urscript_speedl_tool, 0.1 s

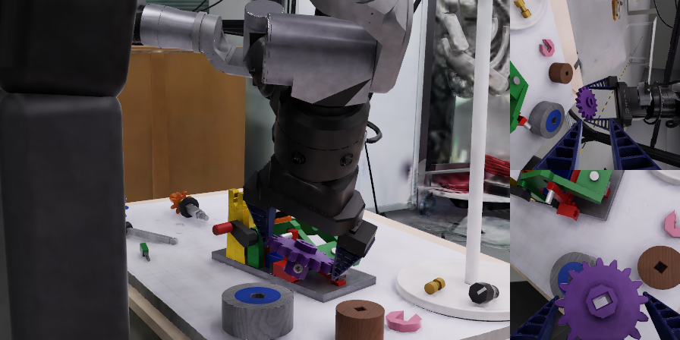R 55 276 828, -3 82 58, 86 32 -40, 87. L 88 165 1028, 32 42 -85, 11 -91 -41, 29. Camera 385, 0 21 98, 100 0 0

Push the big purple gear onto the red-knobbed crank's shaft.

speedl(in_tool([0.045, -0.015, 0.003, 0.07, 0.17, -0.15]), a=5) # right
rq_move(141) # right
speedl(in_tool([-0.019, -0.002, 0.007, -0.02, -0.04, -0.04]), a=5) # left
rq_move(185) # left
